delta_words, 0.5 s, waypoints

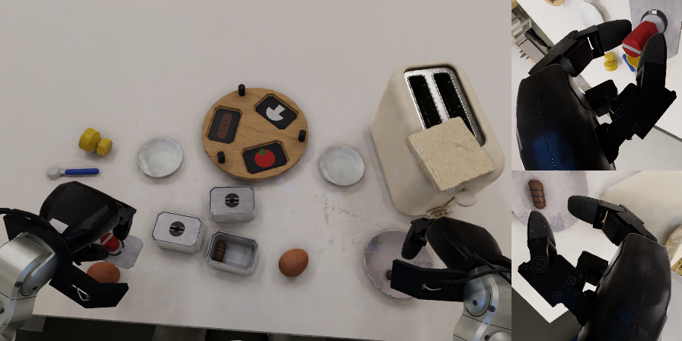R 236 594 140, -23 96 -12, -3 12 99, 27, tips 5 67 131, 3 103 127, -40 44 61. L -214 564 169, -3 100 -5, -59 -5 -81, 18, tips -2 -74 129, -2 -98 132, -41 -42 56. Camera 677, 0 89 45, 100 0 0

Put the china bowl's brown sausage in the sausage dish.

R right 5 down 37 away 7 tipnear 8 cw 5 tipright 3 close 2t500501500i500499500 L tipaway 0 close 18t500499500
